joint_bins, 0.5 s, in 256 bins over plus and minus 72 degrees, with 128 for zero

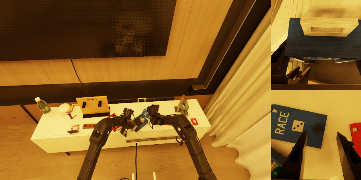R joints 29 124 -98 -4 -43 23, 542 -151 68, 69 -25 -68, -30 -95 5, 41. L joints -32 128 -108 15 -1 -152, 480 18 27, 33 -46 -83, 80 60 -2, 84. Camera -51 62 965, 70 -5 -71, -6 -100 1

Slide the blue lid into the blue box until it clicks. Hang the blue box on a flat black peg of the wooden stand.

131 135 126 123 112 143 105 128 128 128 128 128 128 173
